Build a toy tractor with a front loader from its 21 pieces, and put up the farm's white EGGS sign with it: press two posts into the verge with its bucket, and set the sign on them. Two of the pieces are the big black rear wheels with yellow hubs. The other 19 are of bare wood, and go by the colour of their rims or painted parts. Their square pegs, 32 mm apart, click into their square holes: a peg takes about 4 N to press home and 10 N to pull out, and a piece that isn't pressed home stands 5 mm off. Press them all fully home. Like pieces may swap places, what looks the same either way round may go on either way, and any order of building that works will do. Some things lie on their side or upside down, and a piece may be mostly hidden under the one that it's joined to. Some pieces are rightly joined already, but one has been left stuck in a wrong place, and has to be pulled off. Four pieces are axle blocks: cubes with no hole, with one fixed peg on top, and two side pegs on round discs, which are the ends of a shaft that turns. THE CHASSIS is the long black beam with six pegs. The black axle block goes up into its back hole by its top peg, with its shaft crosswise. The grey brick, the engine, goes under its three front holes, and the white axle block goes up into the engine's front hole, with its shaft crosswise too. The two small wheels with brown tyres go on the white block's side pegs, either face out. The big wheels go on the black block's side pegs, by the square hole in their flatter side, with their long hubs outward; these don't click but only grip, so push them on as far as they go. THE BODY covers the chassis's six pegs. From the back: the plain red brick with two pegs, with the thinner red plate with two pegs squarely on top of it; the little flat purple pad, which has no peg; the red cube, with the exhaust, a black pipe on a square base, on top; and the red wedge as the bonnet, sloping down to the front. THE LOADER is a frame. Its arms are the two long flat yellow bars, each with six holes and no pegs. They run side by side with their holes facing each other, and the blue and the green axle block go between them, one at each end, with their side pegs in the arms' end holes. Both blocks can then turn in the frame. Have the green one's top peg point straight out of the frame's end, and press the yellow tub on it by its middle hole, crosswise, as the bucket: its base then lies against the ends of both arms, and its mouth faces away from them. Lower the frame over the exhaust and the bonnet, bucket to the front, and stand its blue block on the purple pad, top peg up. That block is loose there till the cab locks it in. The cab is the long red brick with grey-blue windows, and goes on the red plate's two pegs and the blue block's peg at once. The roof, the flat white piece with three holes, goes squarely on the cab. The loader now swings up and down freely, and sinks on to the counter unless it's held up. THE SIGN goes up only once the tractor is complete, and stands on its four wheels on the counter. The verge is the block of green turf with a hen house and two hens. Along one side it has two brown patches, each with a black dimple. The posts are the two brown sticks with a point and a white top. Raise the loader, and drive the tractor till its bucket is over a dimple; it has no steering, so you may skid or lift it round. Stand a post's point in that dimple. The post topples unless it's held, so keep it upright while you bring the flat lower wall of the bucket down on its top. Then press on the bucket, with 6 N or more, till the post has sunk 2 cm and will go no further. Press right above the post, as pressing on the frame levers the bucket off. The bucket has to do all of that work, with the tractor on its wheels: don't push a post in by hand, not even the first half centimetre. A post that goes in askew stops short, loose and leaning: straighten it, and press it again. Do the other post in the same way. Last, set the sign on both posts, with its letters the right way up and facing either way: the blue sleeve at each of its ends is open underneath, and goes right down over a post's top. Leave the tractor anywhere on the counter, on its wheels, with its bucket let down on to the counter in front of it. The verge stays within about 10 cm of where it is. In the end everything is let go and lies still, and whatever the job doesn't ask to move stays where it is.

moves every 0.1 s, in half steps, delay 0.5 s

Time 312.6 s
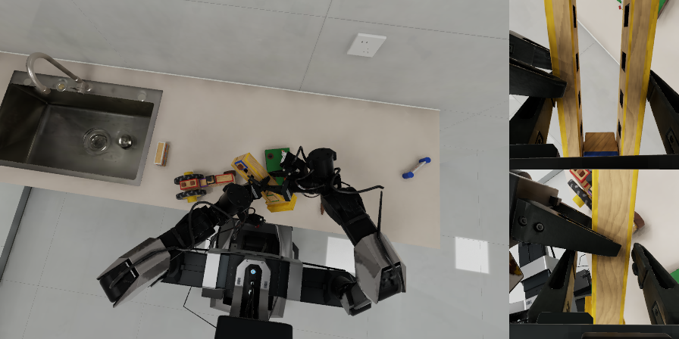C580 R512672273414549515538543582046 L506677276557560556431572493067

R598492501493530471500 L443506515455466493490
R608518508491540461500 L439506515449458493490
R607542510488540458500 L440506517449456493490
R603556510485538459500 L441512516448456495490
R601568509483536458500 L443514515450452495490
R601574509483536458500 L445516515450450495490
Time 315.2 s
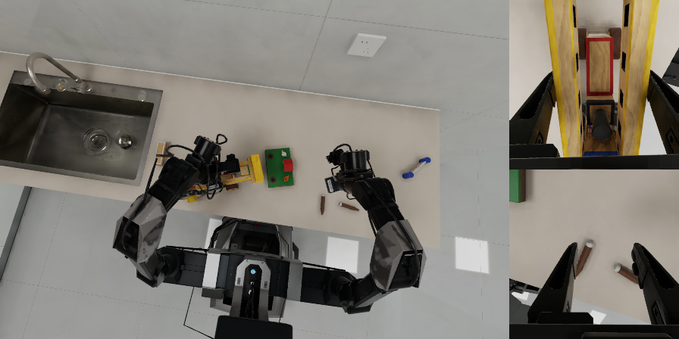C580 R573701278497596526596496527047 L474697281533594507520500402067

hold
hold
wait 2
L499506502502500501490
L499510502
L500508500
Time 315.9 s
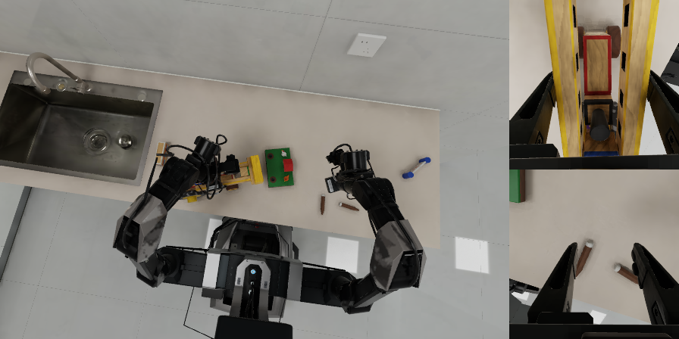C580 R573701278497596526596496527047 L473698281533594506519499402067

hold
hold
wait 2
L497500501
L499502502
L500504500
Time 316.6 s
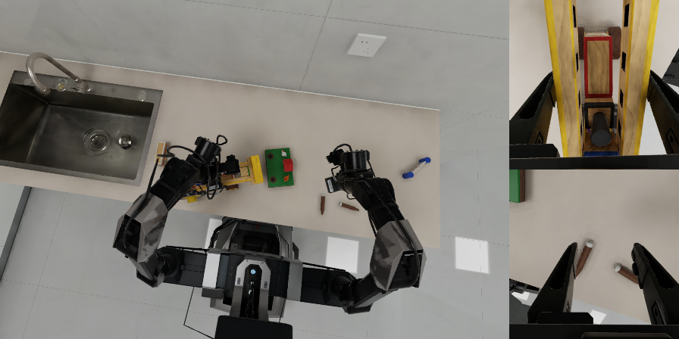C580 R573701278497596526596496527047 L474699281533594506519500402067

L500508500
L498508499
L500508500
L500508500
L499506502
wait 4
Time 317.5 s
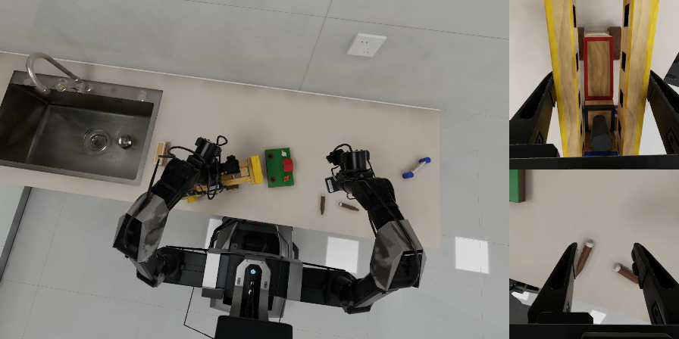C580 R573701278497596526596496527047 L474701281533594506519500402067

L500506500
L500510500
L498518499
L498522499
L498520499
L498518499
L498514499
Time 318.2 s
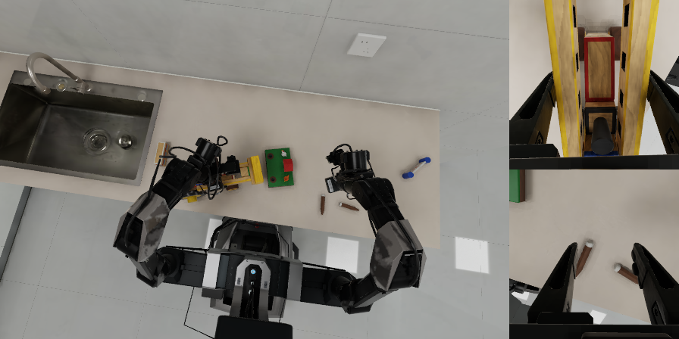C580 R573701278497596526596496527047 L474702281533594506519500402067

L498514499
L498510499
L498508499
L497506501
L500504500
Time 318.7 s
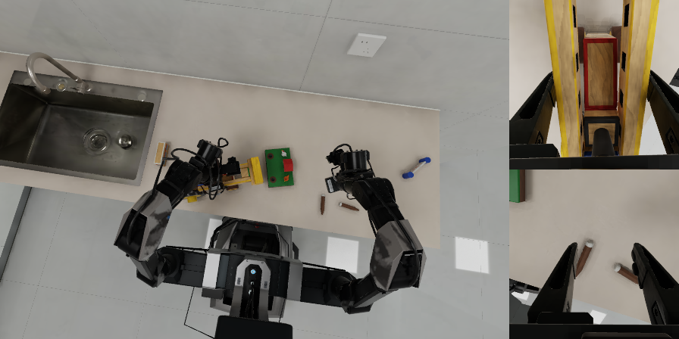C580 R573701278497596526596496527047 L474706281532594507519500402067

L498504499
hold
hold
hold
L500502500
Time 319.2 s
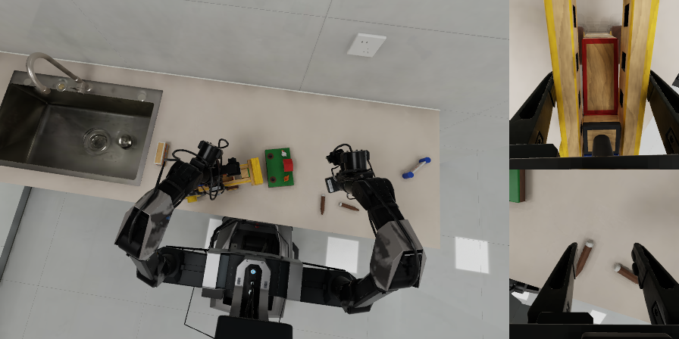C580 R573701278497596526596496527047 L473708281532594507519500402067

hold
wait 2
L499500502
L499498502
hold
L500498500502500501490
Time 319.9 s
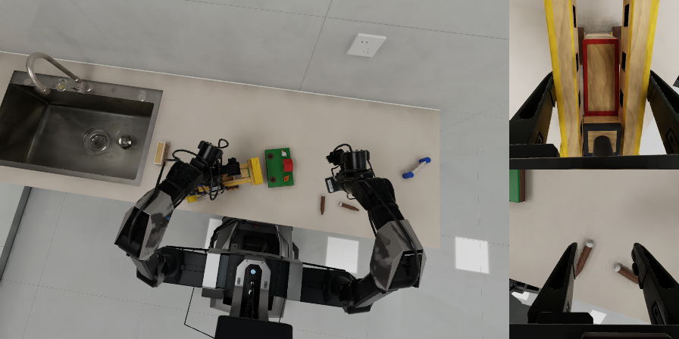C580 R573701278497596526596496527047 L473708281533594507519501402067

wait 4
L500502500499500506490
L498508499496500514490
L496522498494500530490
L498532499491500542490
L499538497489502545490
L499536497490502544490
L500524496493500532490
L502516496496500520490
L501506498497502507490
hold
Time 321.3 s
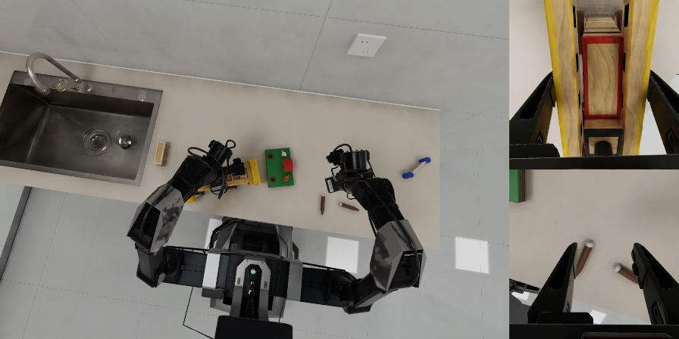C580 R573701278497596526596496527047 L471713281506600503519502402067

hold
hold
L499500497499500502517
L501500498499500502517
L501500498500500500515
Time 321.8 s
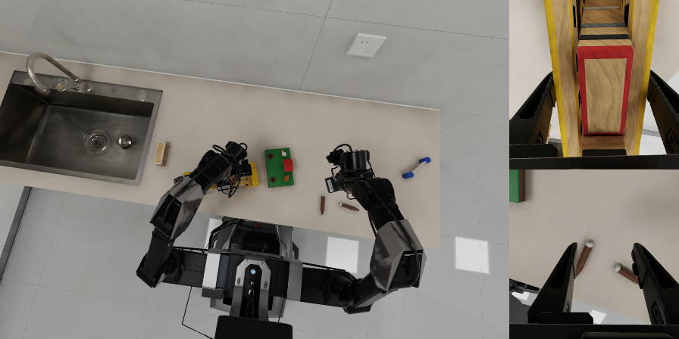C580 R573701278497596526596496527047 L471716281490600500519502402067

hold
hold
hold
hold
hold
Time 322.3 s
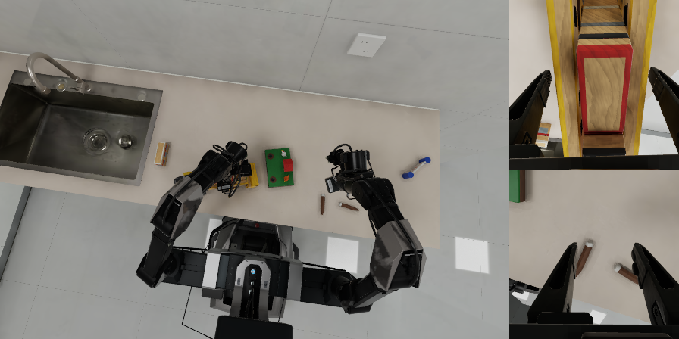C580 R573701278497596526596496527047 L471716281490600500519502402082

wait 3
L502486501
L502472501
L503450499
L503436497500498500500
L487426484503484499500
L473424473503474497500
L432430477502462496500
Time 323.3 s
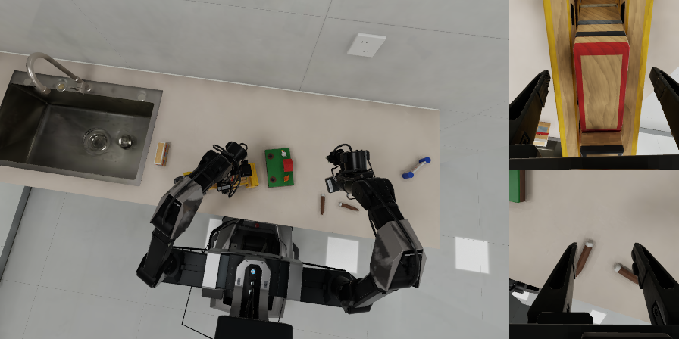C580 R573701278497596526596496527047 L471714281490599499519501402083

L403438493504452495500
L376464514503444497500
L371482525502444496500
L370502537502444496500
L372516544502444496500
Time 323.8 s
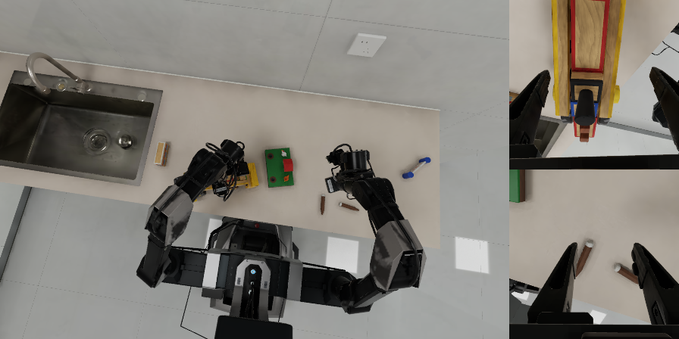C580 R573701278497596526596496527047 L466698276491600500533503406083

L377530551503444497500
L380538555503446497500
L387552560502448496500
L391562564500450496500
L405576572502452496500
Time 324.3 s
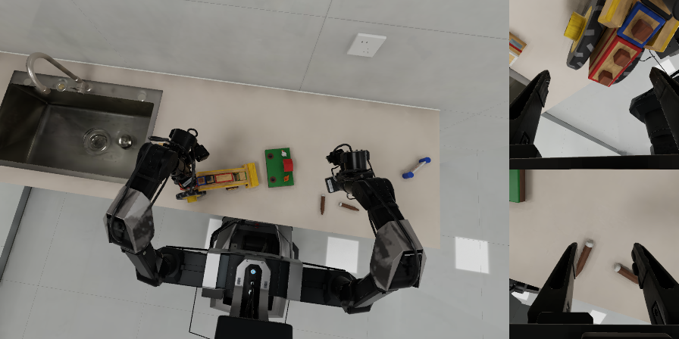C580 R573701278497596526596496527047 L437694283494600499572503430083

L417586575501454498500
L445586566499464497500
L466582557499472497500
L485560539501482498500
L495542526501490498500
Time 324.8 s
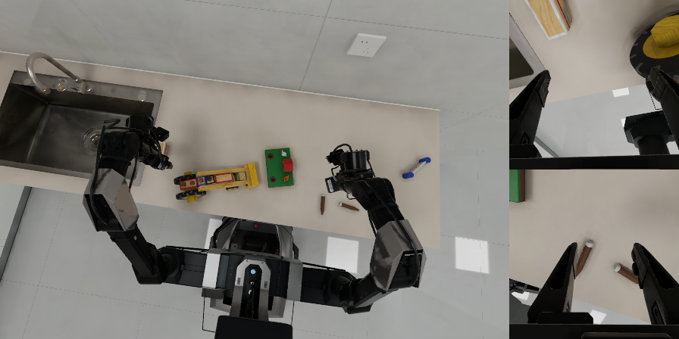C580 R573701278497596526596496527047 L411705298497600501594503467083

L500522511
L498508504
hold
hold
L499502502500498500473
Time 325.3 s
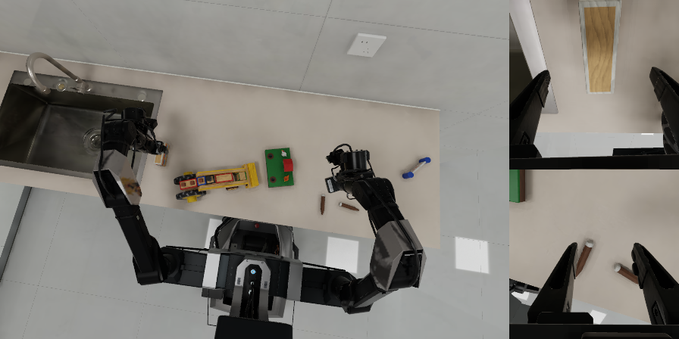C580 R573701278497596526596496527047 L403721310498600500599502488083

L499502502500498500473
L500502500500500500484
hold
hold
hold
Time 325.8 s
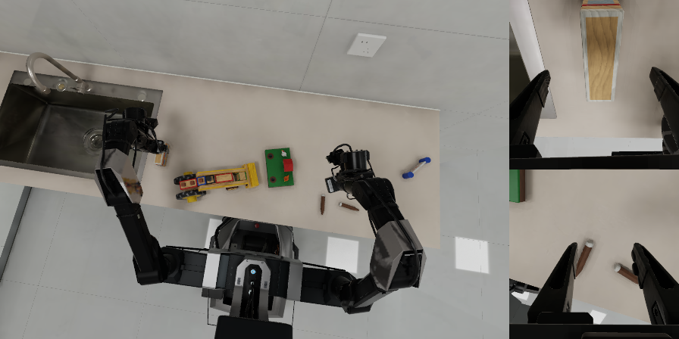C580 R573701278497596526596496527047 L403722310499600501599502489072

hold
L500520500
L501538498
L502556495496502498500
L502564495
L502554496
L500538496
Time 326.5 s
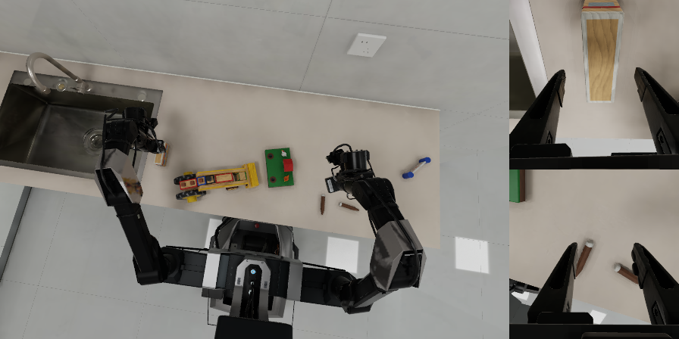C580 R573701278497596526596496527047 L403723311498600502599502489057

L501516498
L500504500
hold
hold
L500502500500500500460
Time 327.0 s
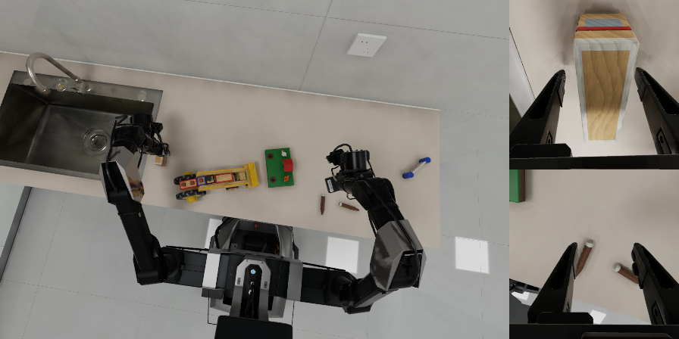C580 R573701278497596526596496527047 L403735310499600500599501489057

L500502500500500500460
L500500500500500500460
L500500500500500500470
L500500500500500500470
L500500500500500500470
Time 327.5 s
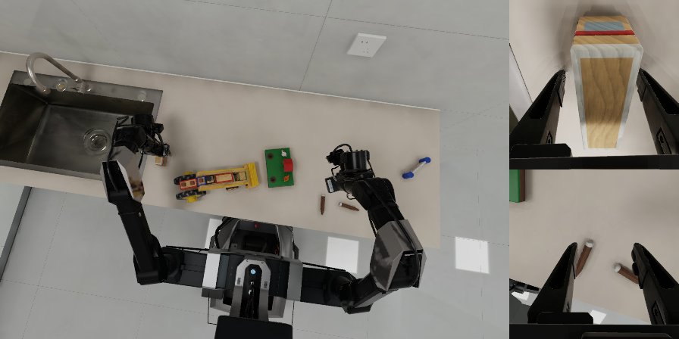C580 R573701278497596526596496527047 L403735310499600500599501489043

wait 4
L500488500
L500476500
L503446497500508500490
L505422498502516501490
L525400487504530500490
L543396475506542501490
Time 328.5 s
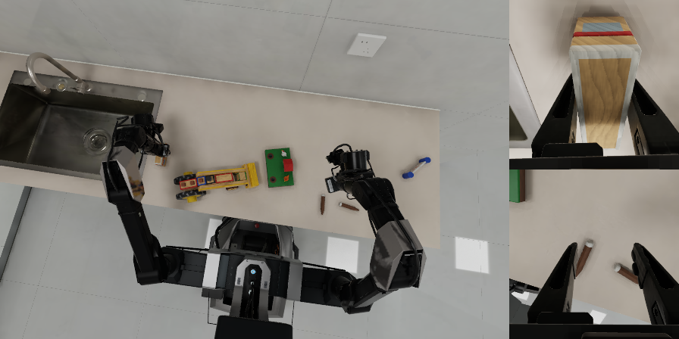C580 R573701278497596526596496527047 L403735310499600500599501489031

L561400459504548500490
L567406451504548500490
L570414445503548499490
L574416445503548499490
L575422443504550500490
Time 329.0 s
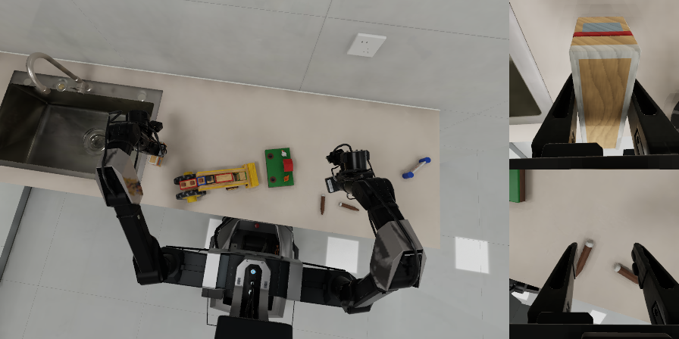C580 R573701278497596526596496527047 L407719307499600500595501469031

L576426441504550500490
L577430438502552501490
L579436439502554501490
L576450441504556500490
L573460442504556500490
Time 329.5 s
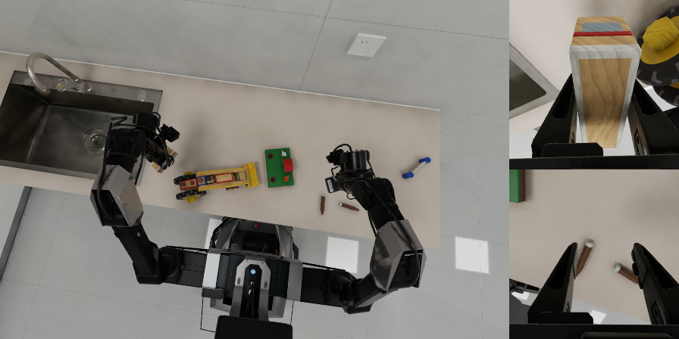C580 R573701278497596526596496527047 L423700295499600501574501432031

L552488455503548499490
L537514470503542499490
L515532485502522501490
L504536491
L500528496
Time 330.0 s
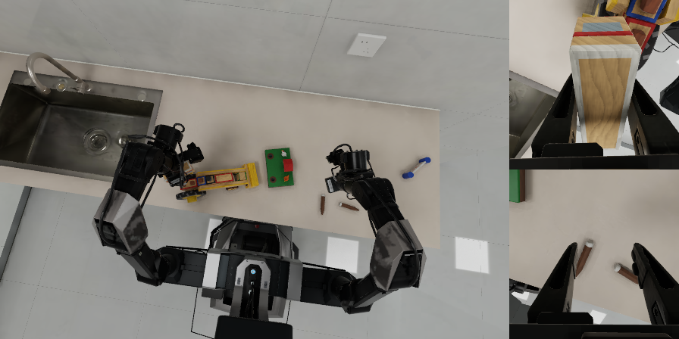C580 R573701278497596526596496527047 L441688280500600502535502406031

L499518497
L500504500
hold
L500496500
L498496499
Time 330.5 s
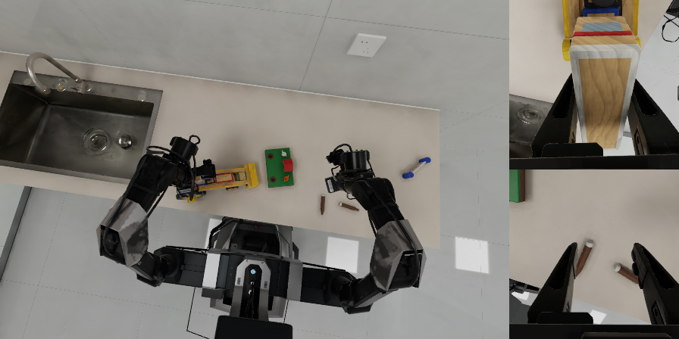C580 R573701278497596526596496527047 L446695277500600502517502402031

L500496500
L500496500
hold
hold
hold
L498504499
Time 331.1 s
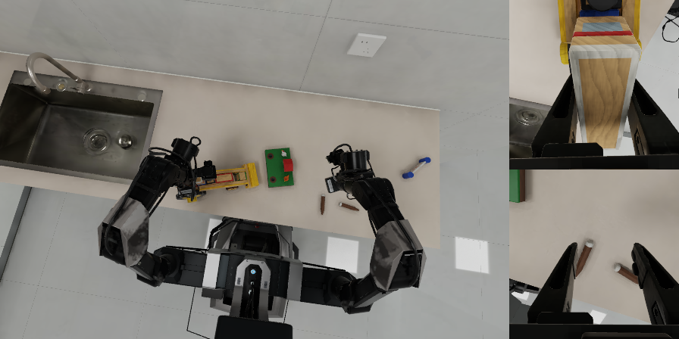C580 R573701278497596526596496527047 L446695277500600503517503402031

L496508498499498502490
L496510498
L498512499
L500510500
L500506500
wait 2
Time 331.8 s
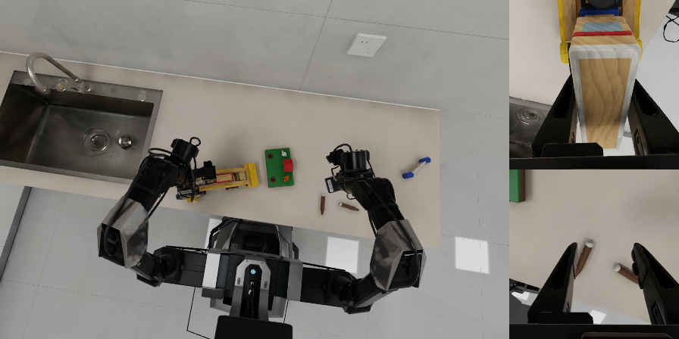C580 R573701278497596526596496527047 L446696276500600503517503402031

L500504500
L500508500
L500510500
L498510499
L498508499
L500510500
L500510500
